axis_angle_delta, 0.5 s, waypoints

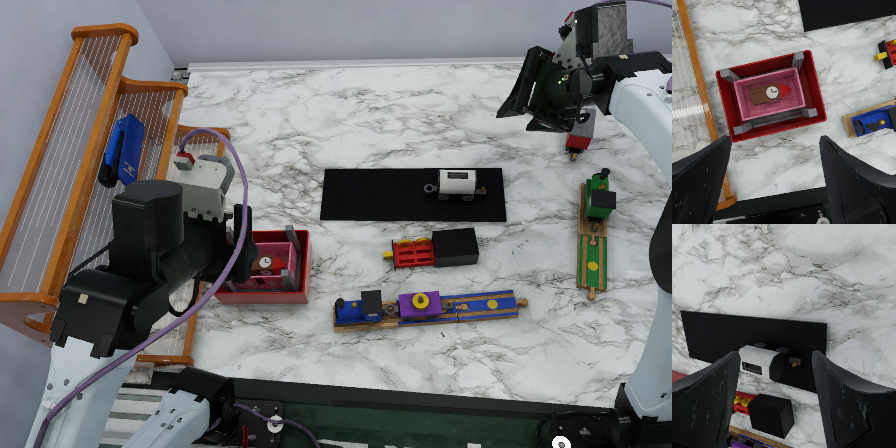R 489 -167 147, 55 41 -73, -1 -87 -49, 59. L 201 259 221, 76 -15 -64, -18 -98 1, 70. Camera -128 5 865, 49 14 -86, 8 -99 -12

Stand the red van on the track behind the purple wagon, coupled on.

right position: 4.8 -13.4 -3.2; rotation: -0.92 0.21 -0.34 34.8; gripper: 6.5
left position: 0.0 0.0 0.0; rotation: -0.07 1.00 0.00 0.1; gripper: 7.0
